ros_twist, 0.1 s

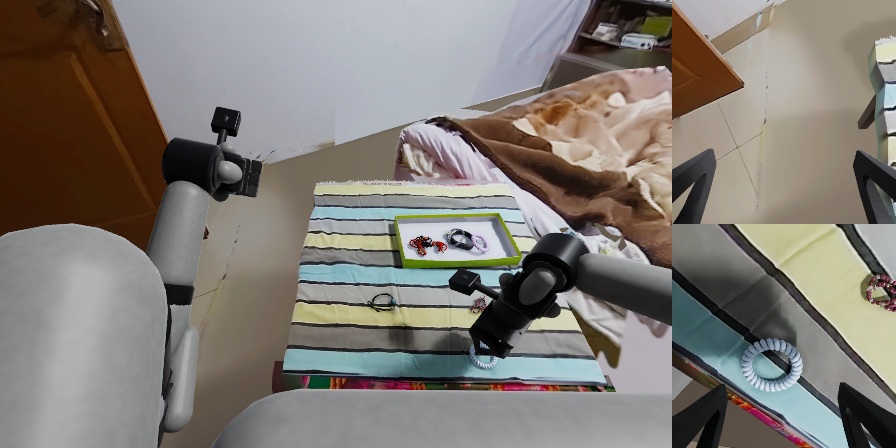R 348 -237 60, 2 2 -100, 70 -71 0, 70. L 596 274 244, 75 12 -65, -2 -98 -21, 89. Base. Camera 66 59 659, 69 0 -72, 1 -100 1

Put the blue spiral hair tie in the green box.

right_twist: {linear: {x: -0.034, y: 0.003, z: -0.011}, angular: {x: -0.01, y: 0.01, z: 0.03}}
right_gripper: {position: 0.071}
left_twist: {linear: {x: 0.000, y: 0.000, z: 0.000}, angular: {x: 0.00, y: 0.00, z: 0.00}}
left_gripper: {position: 0.089}
cmd_vel: {linear: {x: 0.000, y: 0.000}, angular: {z: 0.00}}
